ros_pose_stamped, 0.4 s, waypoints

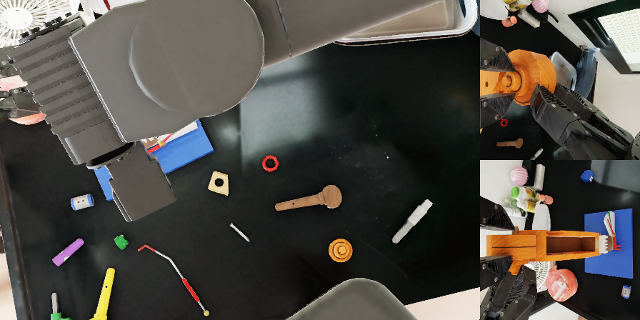R 461 55 365, 50 -1 -86, 2 100 0, 32. L 476 95 328, -3 -87 -49, -100 2 3, 29. Camera 190 1 928, 16 -8 -98, -46 -89 0
right_pose: {position: {x: 0.4607, y: 0.0547, z: 0.3646}, orientation: {x: 0.009, y: 0.965, z: -0.001, w: 0.261}}
right_gripper: {position: 0.0317}
left_pose: {position: {x: 0.4764, y: 0.0951, z: 0.3280}, orientation: {x: 0.610, y: -0.611, z: 0.345, w: 0.368}}
left_gripper: {position: 0.0291}

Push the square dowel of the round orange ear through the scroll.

right_pose: {position: {x: 0.4610, y: 0.0551, z: 0.3646}, orientation: {x: 0.008, y: 0.965, z: -0.005, w: 0.262}}
right_gripper: {position: 0.0434}
left_pose: {position: {x: 0.4764, y: 0.0948, z: 0.3291}, orientation: {x: 0.608, y: -0.613, z: 0.347, w: 0.368}}
left_gripper: {position: 0.0284}
